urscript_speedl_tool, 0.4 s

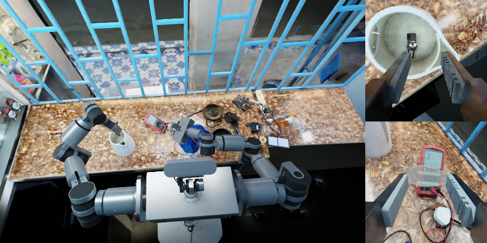R -98 1091 545, -69 55 47, 40 -25 88, 33. L -428 1097 507, 13 99 -2, 85 -12 -52, 27. Camera 1332, -2 88 47, 100 2 0

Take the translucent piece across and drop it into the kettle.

speedl(in_tool([0.003, 0.000, 0.001, 0.00, 0.01, -0.02]), a=5) # right
rq_move(183) # right
speedl(in_tool([0.000, 0.000, 0.000, 0.00, 0.00, 0.00]), a=5) # left
rq_move(171) # left
